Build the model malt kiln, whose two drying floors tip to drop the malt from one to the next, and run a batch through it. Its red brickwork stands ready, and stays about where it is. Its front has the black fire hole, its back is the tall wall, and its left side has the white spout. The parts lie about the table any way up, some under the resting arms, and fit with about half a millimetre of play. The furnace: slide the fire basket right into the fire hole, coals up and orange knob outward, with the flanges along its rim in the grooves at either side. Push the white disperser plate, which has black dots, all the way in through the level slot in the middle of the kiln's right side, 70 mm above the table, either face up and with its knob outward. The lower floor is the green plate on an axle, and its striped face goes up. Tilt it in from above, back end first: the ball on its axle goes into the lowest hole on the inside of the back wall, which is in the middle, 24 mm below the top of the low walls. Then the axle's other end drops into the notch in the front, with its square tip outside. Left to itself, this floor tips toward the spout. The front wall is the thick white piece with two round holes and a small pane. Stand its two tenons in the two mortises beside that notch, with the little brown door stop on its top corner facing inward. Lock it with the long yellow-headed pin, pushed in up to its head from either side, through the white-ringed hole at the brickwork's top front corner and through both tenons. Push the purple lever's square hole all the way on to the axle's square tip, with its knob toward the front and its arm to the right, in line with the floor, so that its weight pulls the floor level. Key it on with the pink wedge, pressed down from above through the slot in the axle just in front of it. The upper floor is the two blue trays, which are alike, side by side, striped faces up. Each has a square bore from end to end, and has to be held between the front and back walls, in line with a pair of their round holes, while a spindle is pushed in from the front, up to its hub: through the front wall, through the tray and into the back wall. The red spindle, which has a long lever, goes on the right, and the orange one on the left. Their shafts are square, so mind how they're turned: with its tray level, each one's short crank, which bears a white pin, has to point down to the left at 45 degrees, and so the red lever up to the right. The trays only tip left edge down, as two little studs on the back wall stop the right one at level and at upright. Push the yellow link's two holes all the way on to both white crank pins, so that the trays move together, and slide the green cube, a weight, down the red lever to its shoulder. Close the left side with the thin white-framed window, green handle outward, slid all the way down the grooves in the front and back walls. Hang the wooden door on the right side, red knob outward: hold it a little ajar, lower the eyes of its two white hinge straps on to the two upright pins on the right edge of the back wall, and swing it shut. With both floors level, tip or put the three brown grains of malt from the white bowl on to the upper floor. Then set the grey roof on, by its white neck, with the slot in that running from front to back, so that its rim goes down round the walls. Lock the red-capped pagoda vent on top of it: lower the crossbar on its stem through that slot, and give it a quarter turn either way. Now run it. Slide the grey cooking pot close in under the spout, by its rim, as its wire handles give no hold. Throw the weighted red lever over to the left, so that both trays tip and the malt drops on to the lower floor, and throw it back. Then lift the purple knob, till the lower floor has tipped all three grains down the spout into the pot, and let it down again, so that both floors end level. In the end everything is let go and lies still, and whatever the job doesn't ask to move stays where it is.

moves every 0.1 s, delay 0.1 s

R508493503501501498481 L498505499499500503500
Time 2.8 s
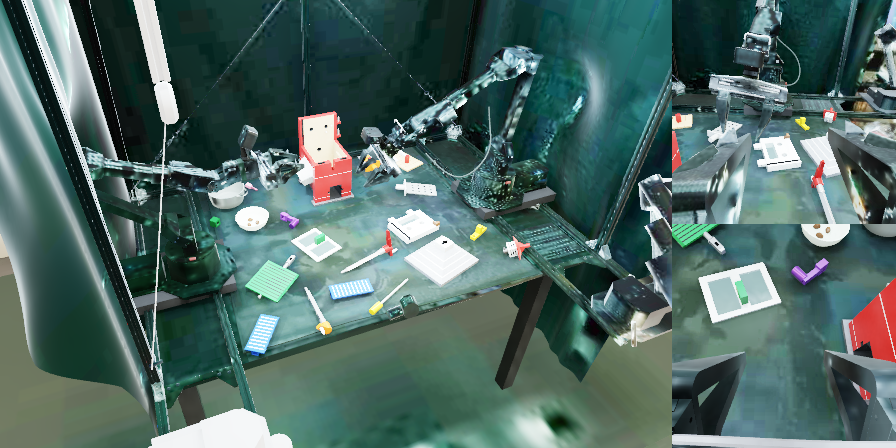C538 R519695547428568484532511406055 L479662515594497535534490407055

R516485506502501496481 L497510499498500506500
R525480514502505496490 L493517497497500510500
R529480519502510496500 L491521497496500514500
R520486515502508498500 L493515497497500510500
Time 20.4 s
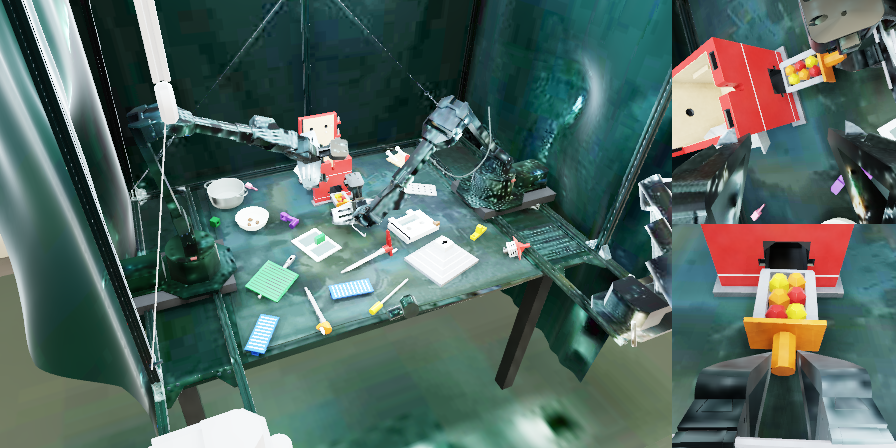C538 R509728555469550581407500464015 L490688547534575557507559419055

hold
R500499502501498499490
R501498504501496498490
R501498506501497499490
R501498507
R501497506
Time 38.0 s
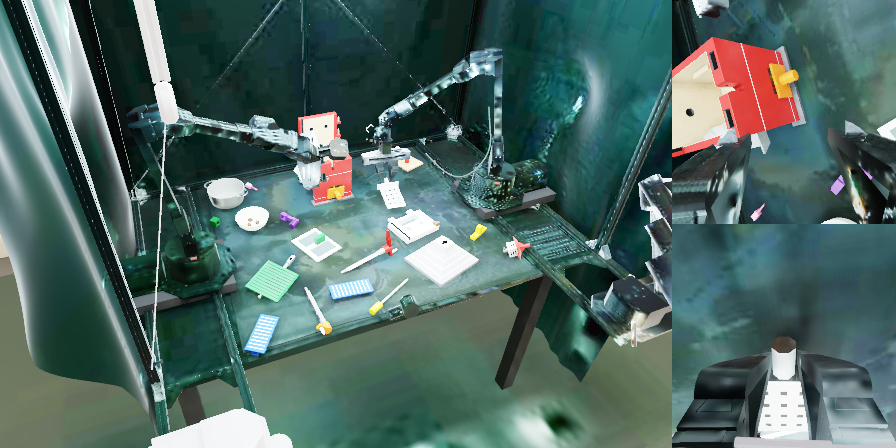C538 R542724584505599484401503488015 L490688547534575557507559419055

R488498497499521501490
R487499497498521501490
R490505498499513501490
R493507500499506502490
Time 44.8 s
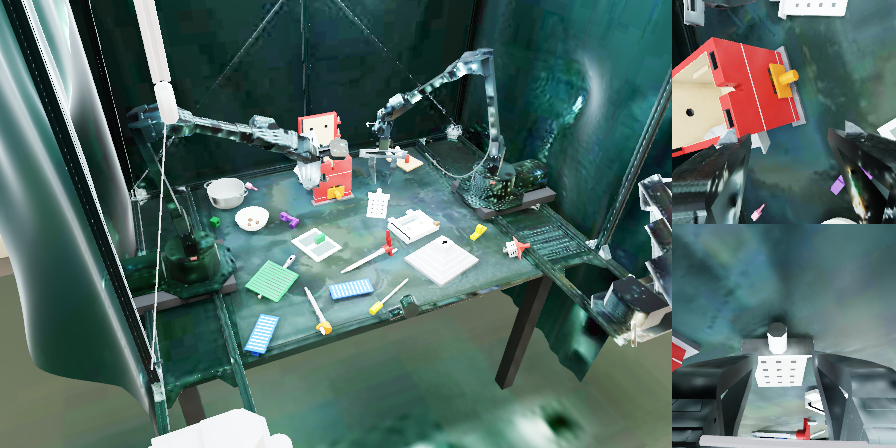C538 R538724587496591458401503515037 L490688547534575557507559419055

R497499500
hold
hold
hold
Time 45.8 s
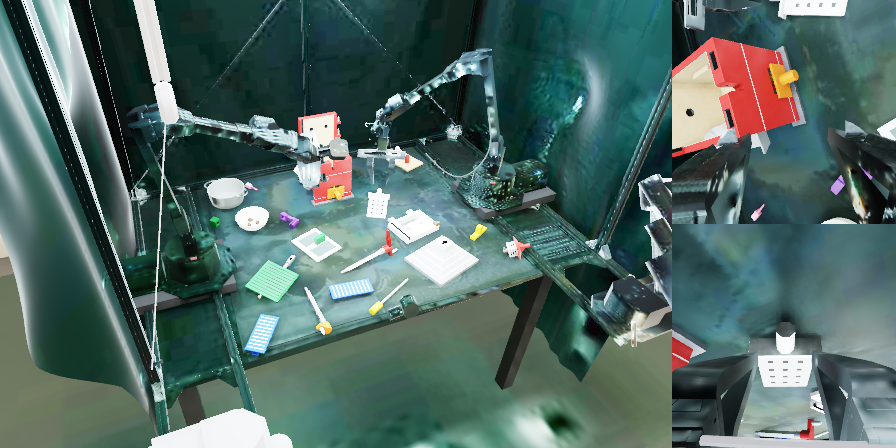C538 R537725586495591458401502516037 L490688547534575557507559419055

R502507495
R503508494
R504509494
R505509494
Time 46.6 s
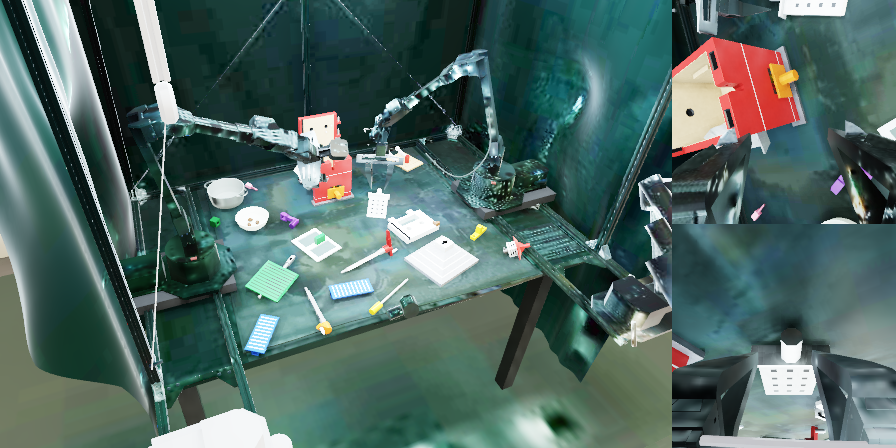C538 R535729584494591458401501516037 L490688547534575557507559419055

R506511493
R505510493
R505508495
R505505496
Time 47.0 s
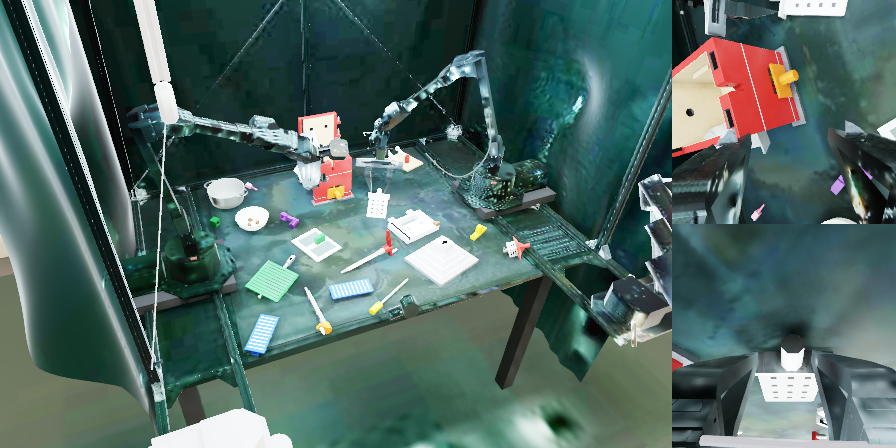C538 R535732583494591458401501515037 L490688547534575557507559419055

R506503497
R506503497
R506503497
R506503497
R504502498
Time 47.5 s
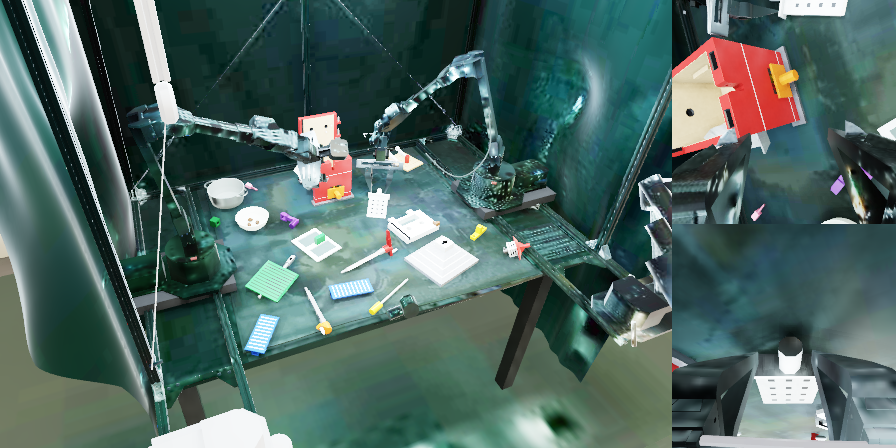C538 R536732583495591458401502516037 L490688547534575557507559419055

R503501499
hold
hold
hold
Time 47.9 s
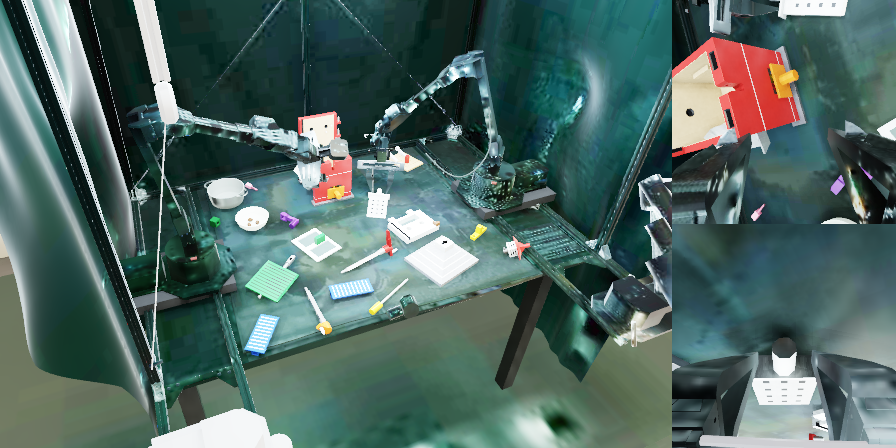C538 R537733582496591458401502515037 L490688547534575557507559419055

R500500500500500501463
R500499500500500501463
R500500500500500500477
R499499500500500500485
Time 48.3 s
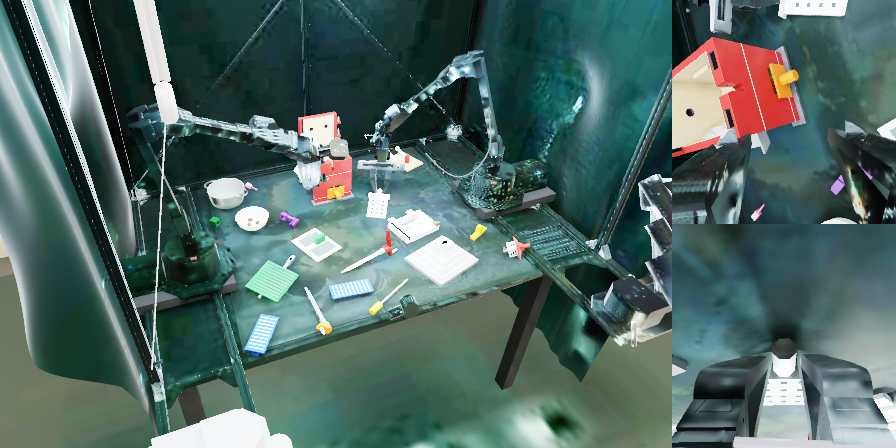C538 R537733582495591458401502515016 L490688547534575557507559419055

R500499500500500500485
R500499500500500500485
R500499500
R500499500
R500499500
R499500501
R499490501 L502503504501497501500
R499481501 L503508508501494503500
R499475507500506502490 L506513514502489504500
R499475513500512502490 L509516517503486504500
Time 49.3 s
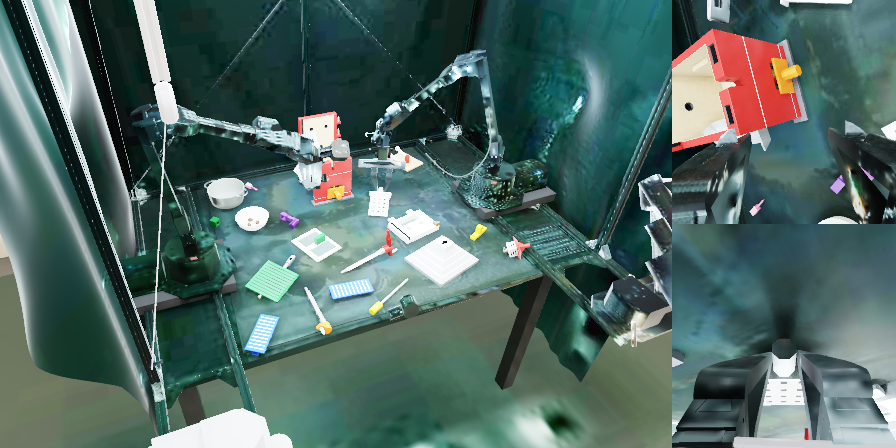C538 R538729582496590457401503515016 L490691550527575560512560421055

R501481521500518502490 L511516518505485504500
R505489524499521501490 L512516519507484503500
R505493526499523502490 L513515520509484502500
R506494525499524502490 L514514519511485501500
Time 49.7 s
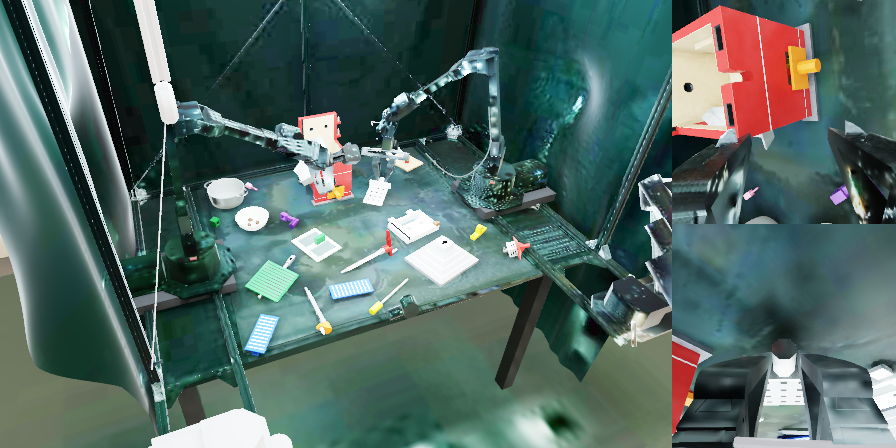C538 R539724589485590459407501537016 L493697557510571569526565429055

R505494525499524502490 L515513518513486500500
R505494525499523502490 L515511517514487499500
R506495525498523501490 L516509516515488497500
R506495525498524501490 L517508515516489496500
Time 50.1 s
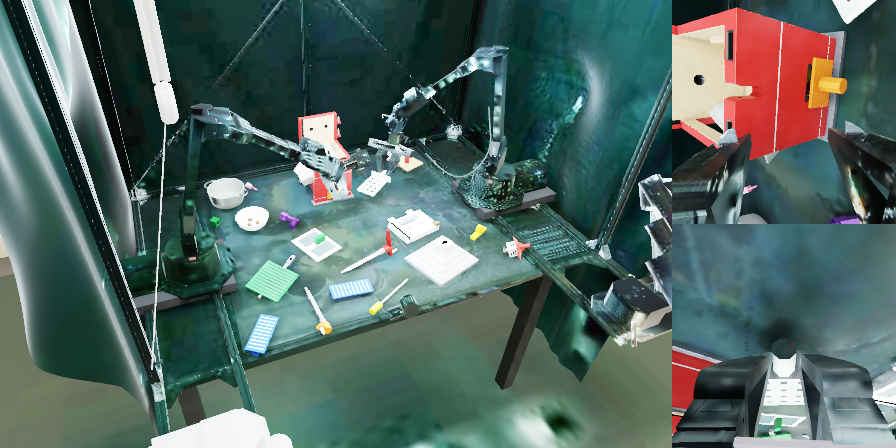C538 R541722597473589464420500560016 L497703563498560580538575446055

R506496525498524502490 L518507513516491495500
R506495525498523502490 L519507511517493494500
R506496525498523502490 L520506509518494492500
R506495525498523502490 L521506507518495491500
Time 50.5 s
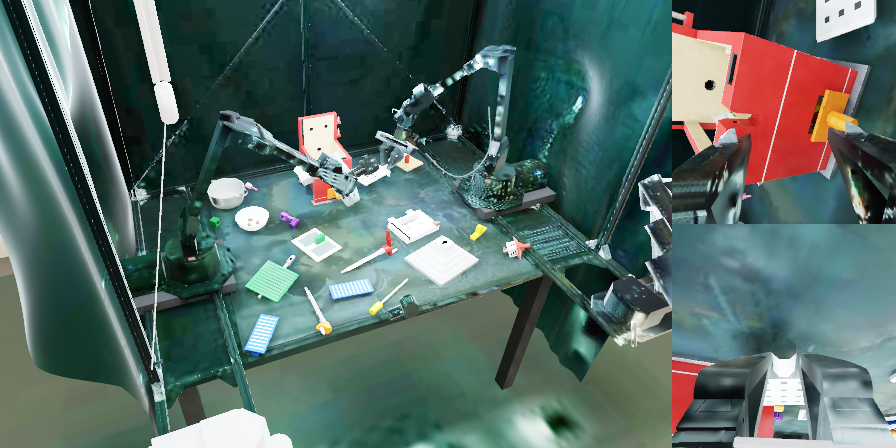C538 R543720605463588471439501579016 L503707568492543590549580466055

R503496524498523501490 L521505505517497491500
R499496521498523501490 L519503504516498491500
R498497514499515501490 L514499501512499494500
R495499506499508501490 L510497499508500496500
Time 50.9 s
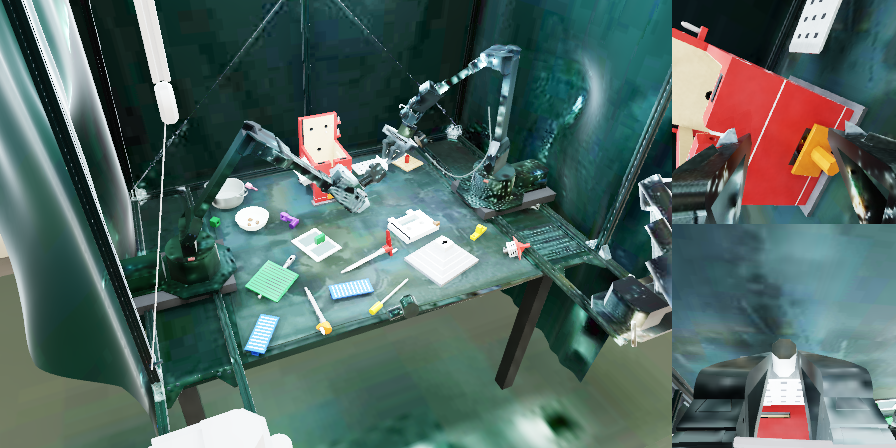C538 R543719611456587479459502591016 L508711570492528596557580482055

R492500502499504501490 L507496499506500497500
R490501500 L506495499505500496500
R489501499 L506495499504500496500
R488501498 L506496498503501497500
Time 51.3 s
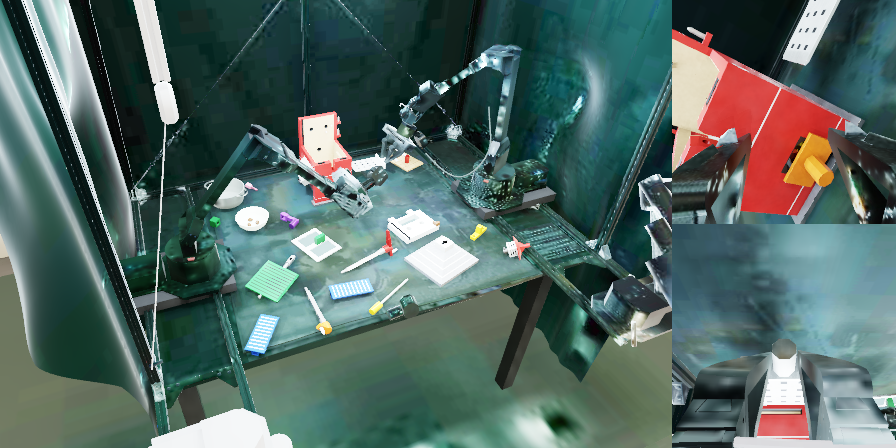C538 R541719611455587480462502593016 L510711570492524597560579485055

R487501499 L506496497504501497500
R487501500 L505496498504500497500
R489500501 L505495498503500498500
R492500502 L504494498502500498500
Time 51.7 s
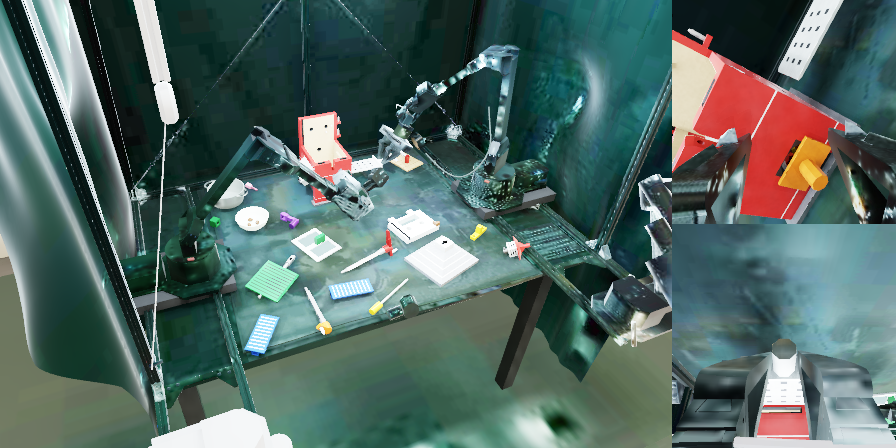C538 R539719609455587480462502593016 L511712570493522597561578487055

R494500503 L503494498
R495501504 L503494498
R496501503 L503494498
R496500502 L502495498
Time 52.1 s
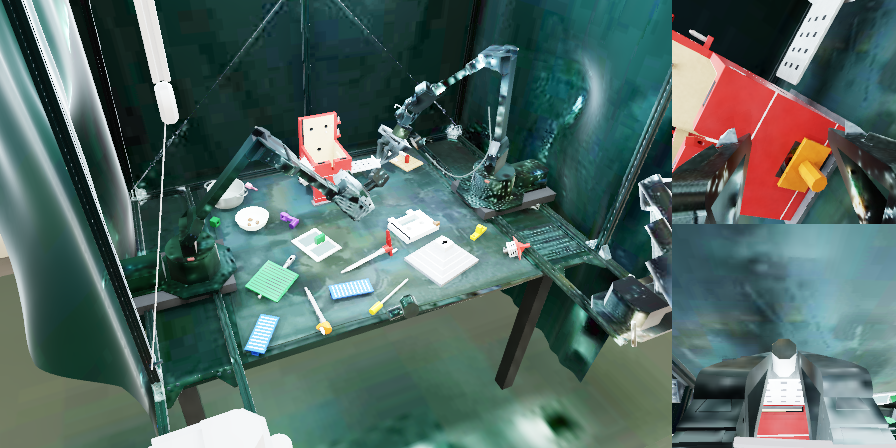C538 R538719610455587480463502593016 L511711570493521597561578488055

R498500501 L501496499
L500497500
L500497500
L500498500
L500498500
L500498500
hold
L500498500
hold
R498499501
R496499501
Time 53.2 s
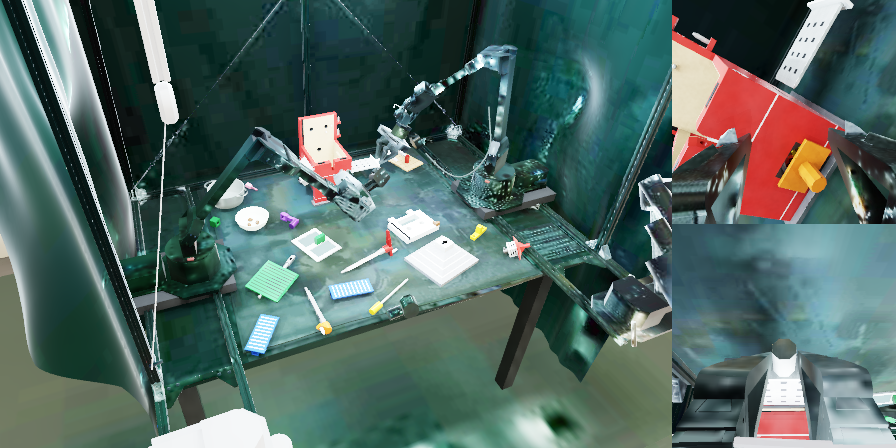C538 R537718610454587480463502593016 L511711570493520598562578488055

R494499499
R495500497
R496501497
R497501498
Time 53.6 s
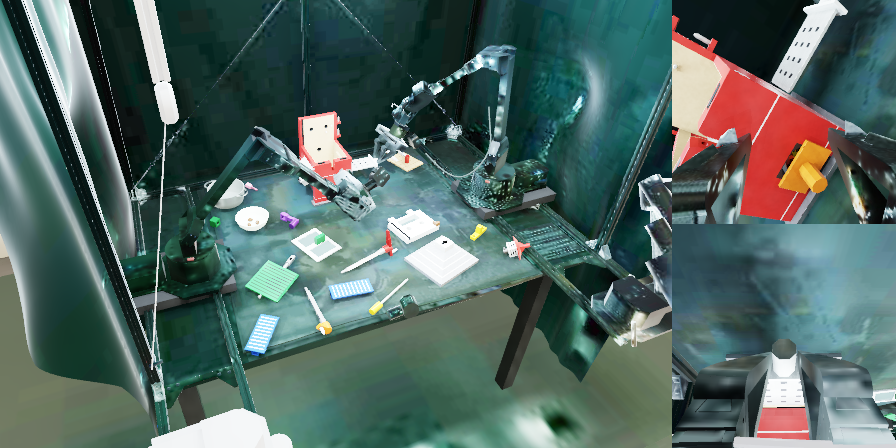C538 R535718610454586480463502593016 L511711570493520598562578488055

R498501499
hold
hold
hold
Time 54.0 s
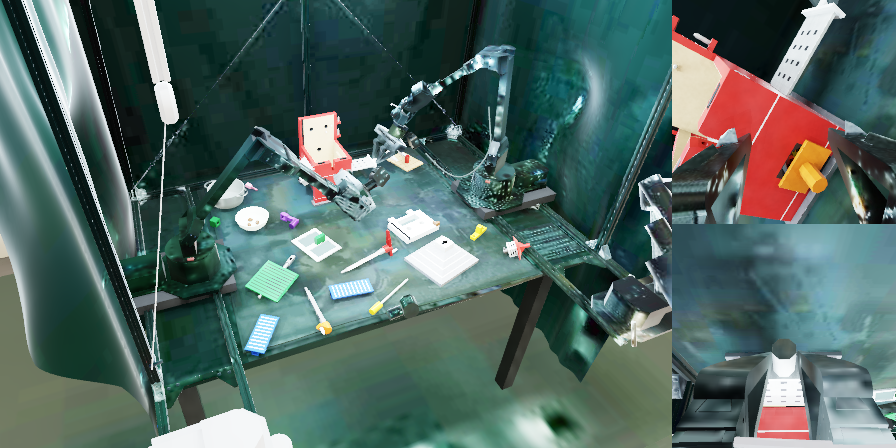C538 R535718610454587480463502593016 L511711570493520598562578488055

hold
R499501499
R498500499
R497500499
R497500498
R496500499
R497500499
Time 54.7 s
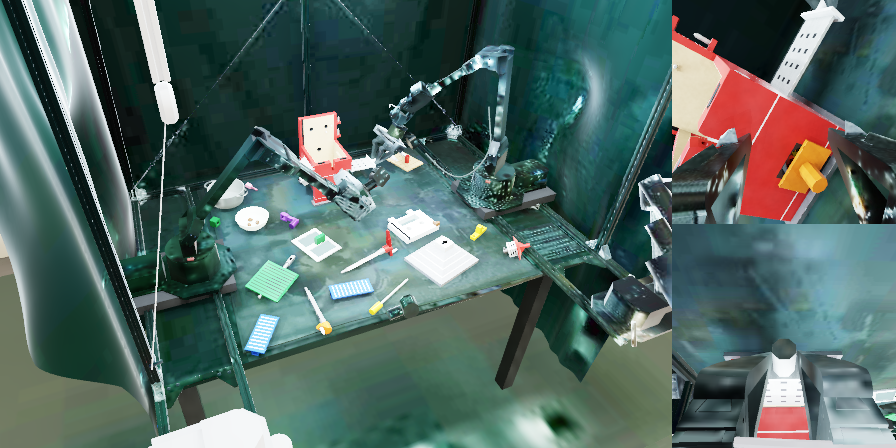C538 R533718609454587480463502593016 L511711570493520598562578488055

R495500498
R493500497
R493500497
R494500497
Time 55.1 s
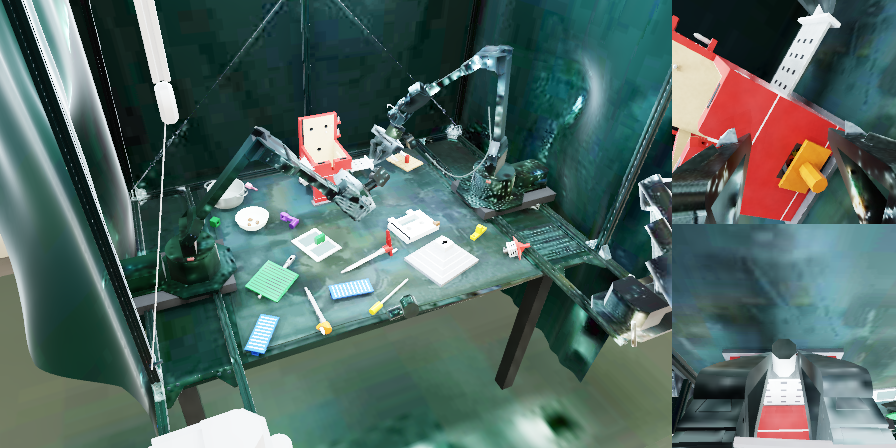C538 R531718608454587480463502593016 L511711570493520598562578488055

R493500497
R494500497
R493500498
R493500498
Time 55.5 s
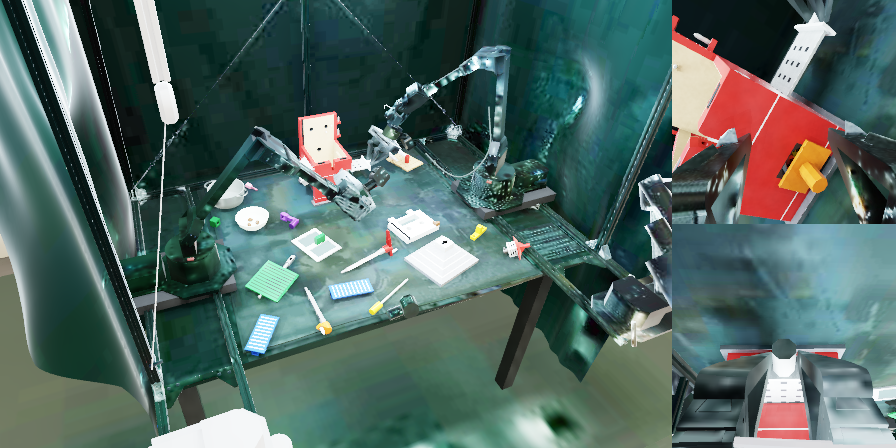C538 R529718607454587480463502593016 L511711570493520598562578488055

R494500498
R494500497
R493500497
R493500497
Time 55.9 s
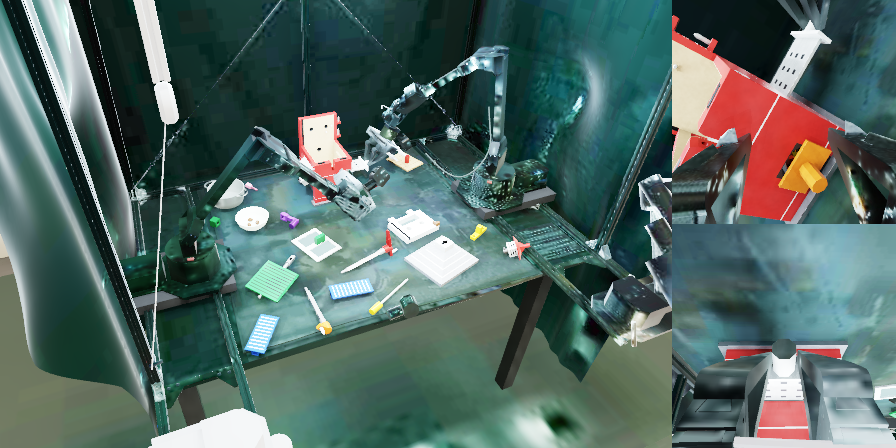C538 R527718606454587480463502593016 L511711570493520598562578488055

R494500497
R493500497
R494500498
R493500497
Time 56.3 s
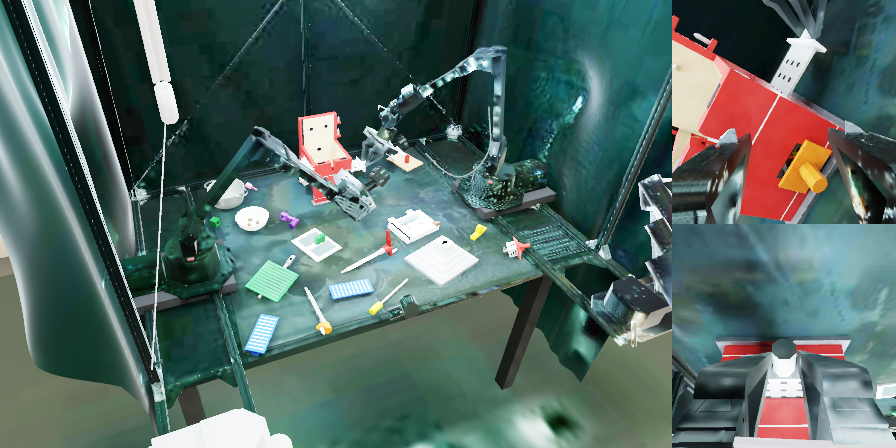C538 R525718606454587480463502593016 L511711570493520598562578488055

R493500497
R494500497
R494500498
R493500497
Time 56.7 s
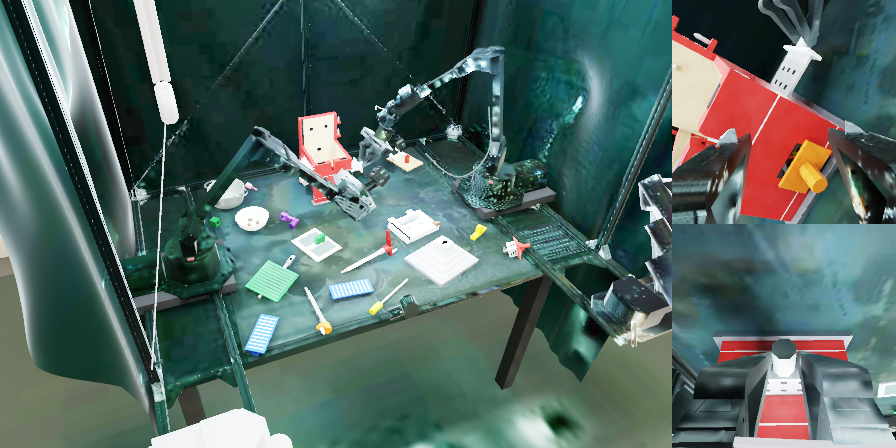C538 R522718605454587480463502593016 L511711570493520598562578488055

R493499497
R493500497
R493500497
R494500498
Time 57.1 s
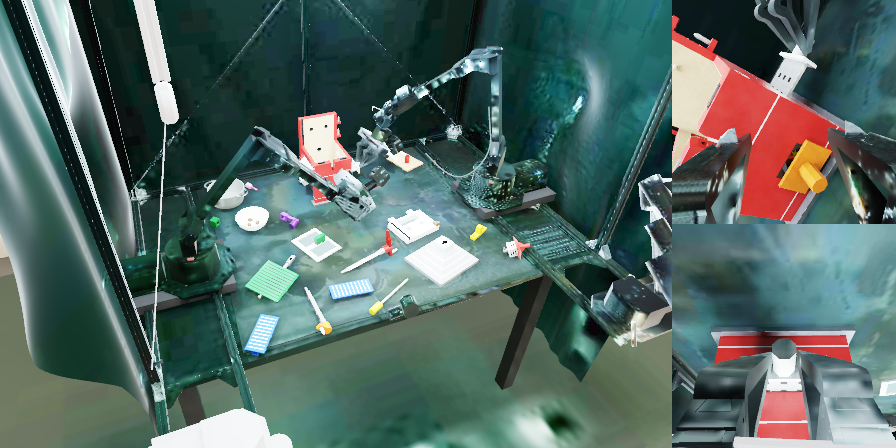C538 R520718604454587480463502593016 L511711570493520598562578488055

R493500497
R493500497
R494500497
R494500498
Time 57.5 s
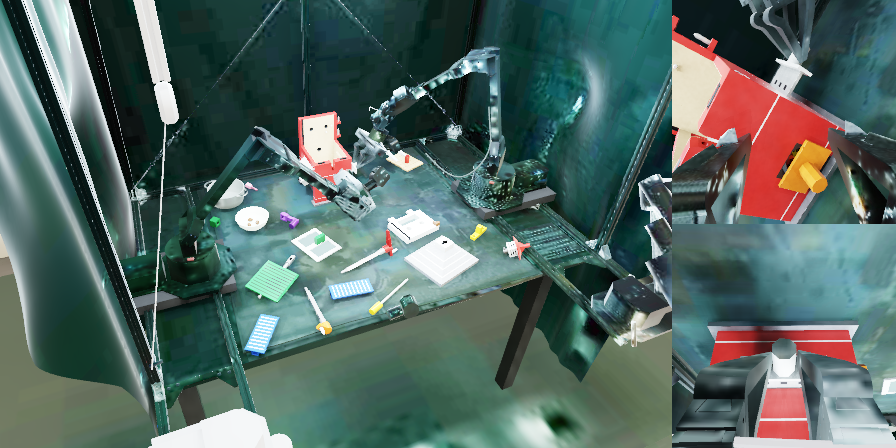C538 R518718603454587480463502593016 L511711570493520598562578488055

R493500497
R500500500
R500500500
hold
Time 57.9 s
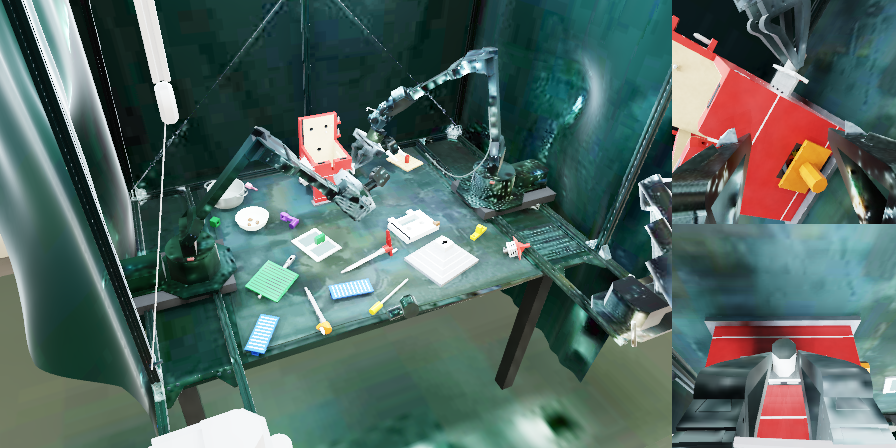C538 R516718602454587480463502593016 L511711570493520598562578488055

hold
R499499501
R497499500
R494499499
R493499498
R493499498
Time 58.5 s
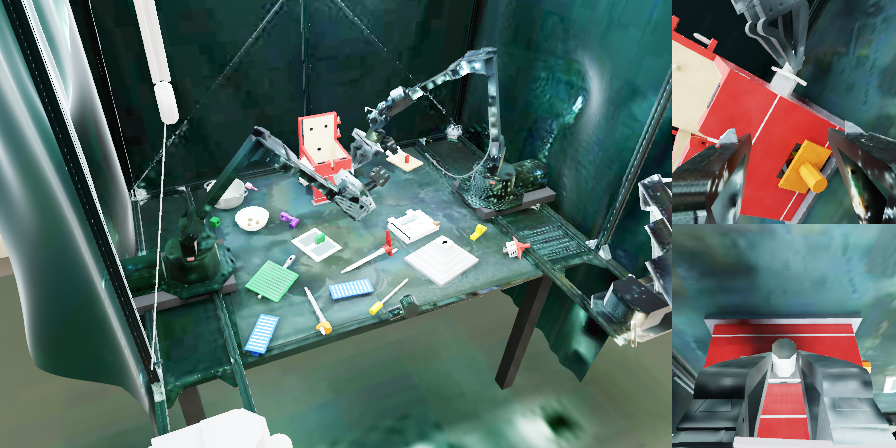C538 R515718602455587480463502593016 L512711570493520598562578488055

R493499497
R493499497
R493499498
R494499499
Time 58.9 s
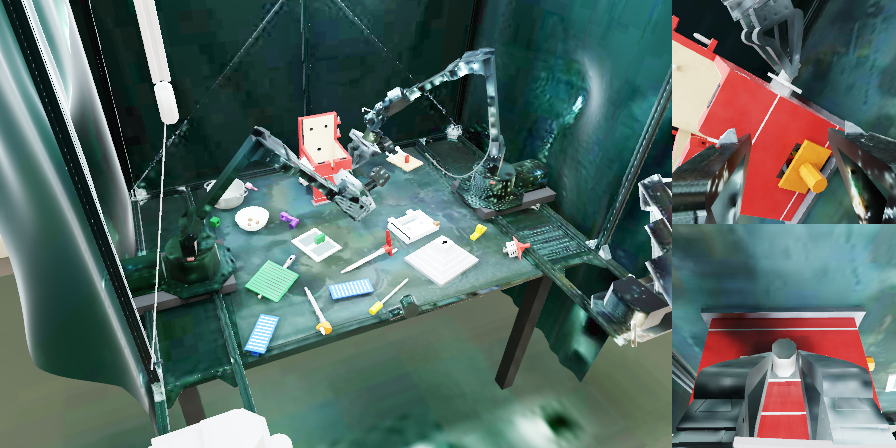C538 R512718601455587480463502593016 L512711570493520598562578488055

R494500498
R495500499
R496500499
R498500500
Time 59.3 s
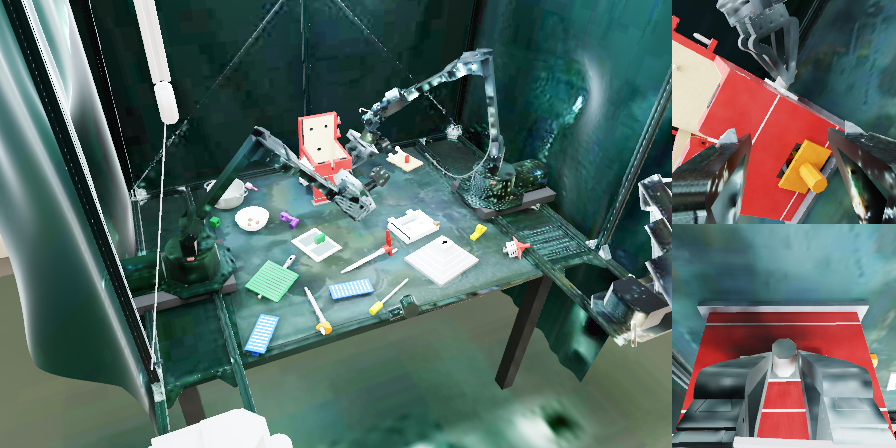C538 R511718600454587480463502593016 L512711570493520598562578488055

hold
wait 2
R500500500500500500532
R501500501500500500532
R501499501500500500525
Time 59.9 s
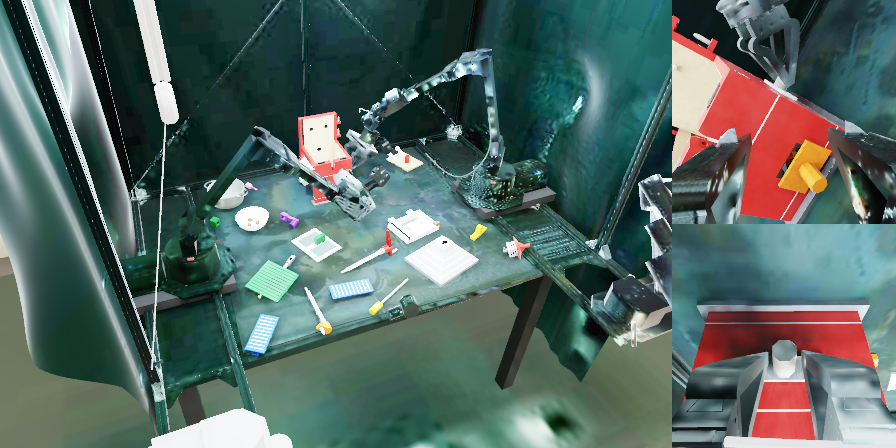C538 R511718600455587480463502593041 L512711570493520598562578488055

R501499501500500500506
R501499501
R501499501
R504492501 L494495496498500497500
R507485503 L488491492496499494500
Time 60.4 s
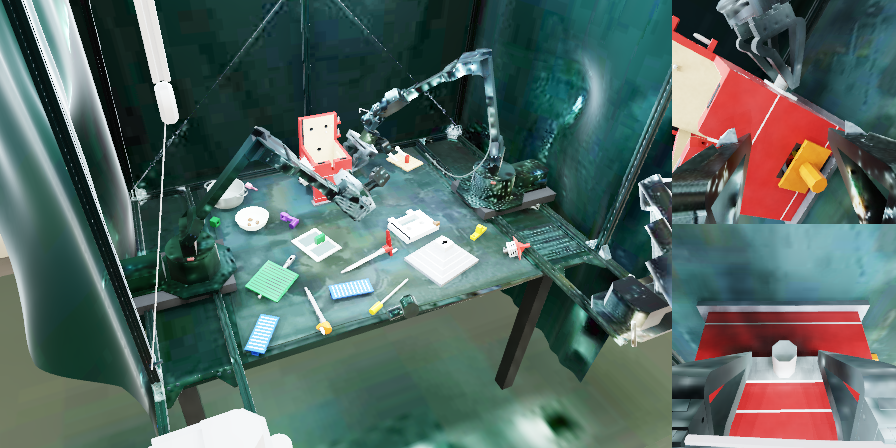C538 R511718600455587479463503593046 L511710569493521598563577488055

R512471503501498502500 L479484485491497489500
R516461503502496504500 L473479480488496486500
R516456496504490506500 L469476477487496485500
R514458487506485508500 L467477475486496484500
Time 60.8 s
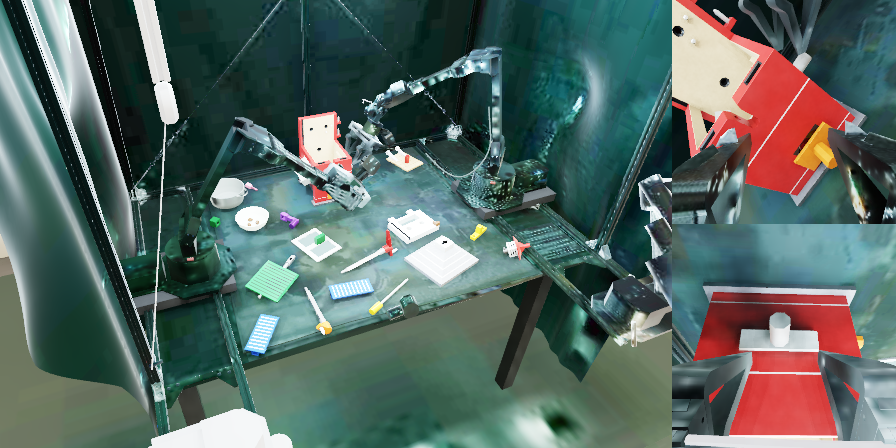C538 R514707600453585478457499590046 L504702563494533594575564482055

R513459481506482509500 L466479475486496484500
R514461478506482509500 L466480475486495484500
R515462477506481509500 L466481475486495485500
R515463475507481510500 L466481475486496485500
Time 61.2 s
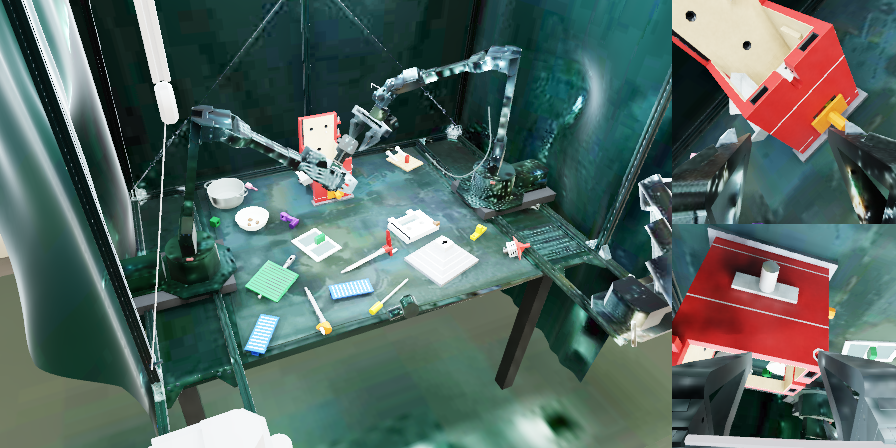C538 R517692594448581475439485578046 L492692554498549587588542479055

R514467475507481510500 L467481475486496485500
R513469474507482510500 L467482475486496485500
R507478477507483509500 L469484476486496487500
R501484480507484509500 L471486477487497488500
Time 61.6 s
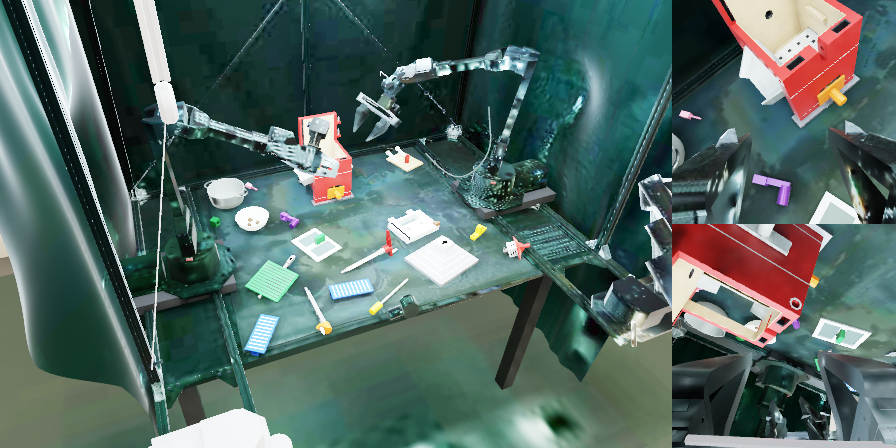C538 R520680587444577470427470561046 L481682545505562578596518480055

R499491485505488506500 L480493483490498492500
R494492487505488506500 L480493483490498492500
R489491486507486508500 L478491482489498492500
R489492488506488508500 L481493485491499494500
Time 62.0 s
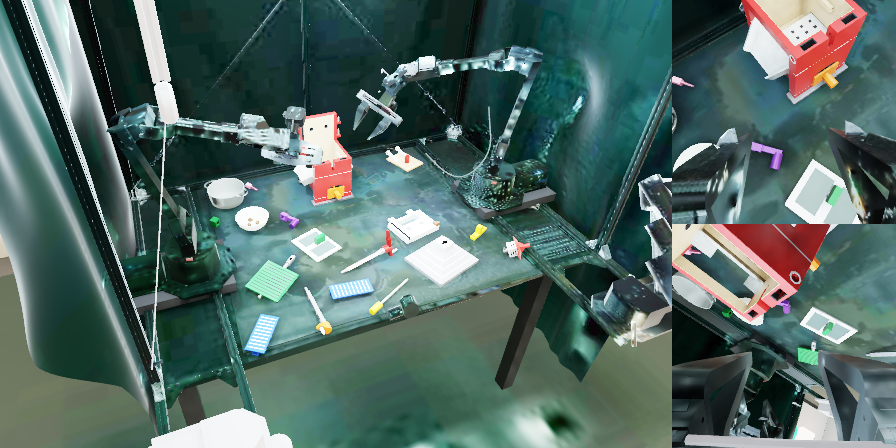C538 R519677582442575467421459546046 L473675538514570571598499482055

R488495488505488508500 L480494485491498493500
R485493488506488509500 L478492483490497492500
R487495489505490507500 L482494487491498494500
R486494487506489508500 L482494486491498494500
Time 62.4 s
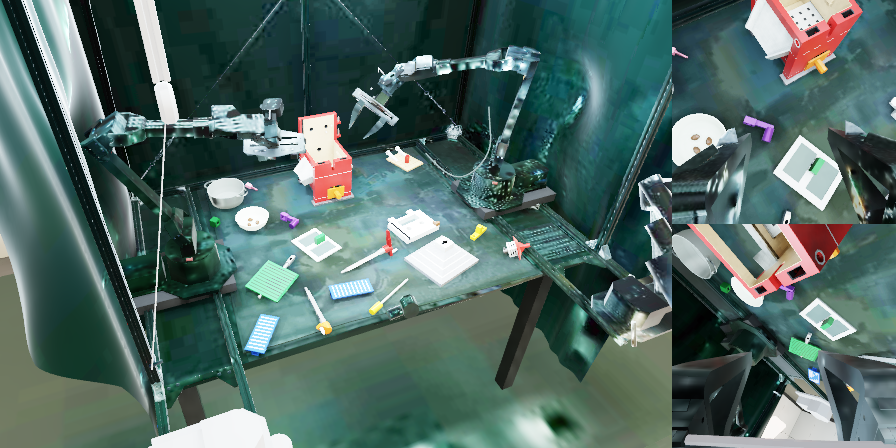C538 R515674578440572464420449532046 L466668532522574564597483486055

R485493486508487509500 L479492484489498492500
R487495488506489508500 L483495488491498495500
R487494486506488509500 L485496490492498496500
R485492485508486510500 L487496490492498496500
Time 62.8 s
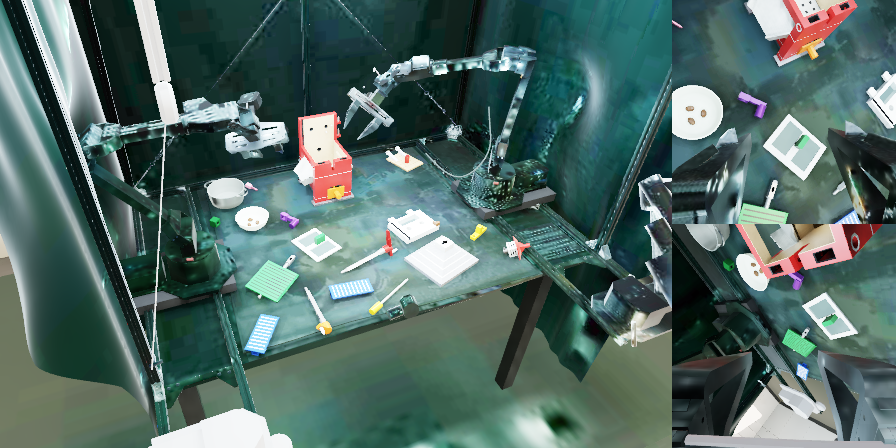C538 R511672574439569461422439516046 L459663526530577556595470491055

R483491482509485512500 L493499494495499498500
R482490480510484513500 L500503499
R482490480510485513500 L504505502499500503500
R483490480510485513500 L505507503499500504500
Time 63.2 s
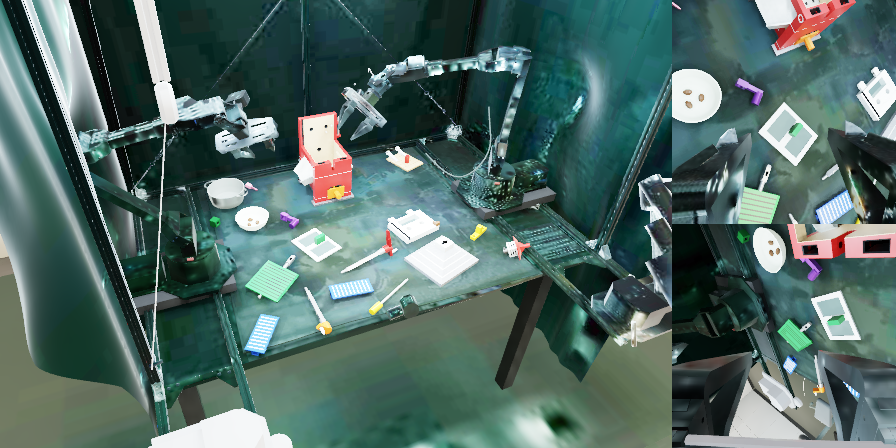C538 R506669568437565458431428493046 L455661523534577553593464493055

R483490479510485514500 L506507503500500504500
R483490479510485514500 L506506504500500505500
R484490478509485514500 L505505503500500504500
R484489477509485514500 L503502502
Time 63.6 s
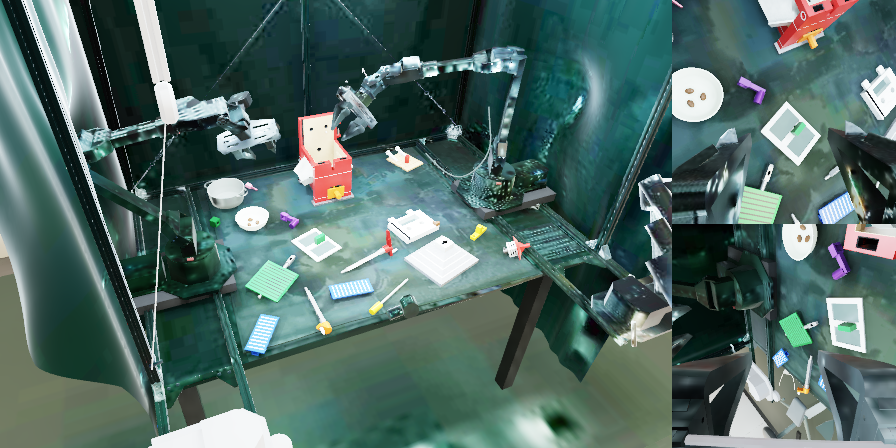C538 R500666561435560453447420472046 L457663524531579553594467493055

R485489478510486515500 L501501502
R485490477510486515500
R486489476510486515500
R486488476510486515500
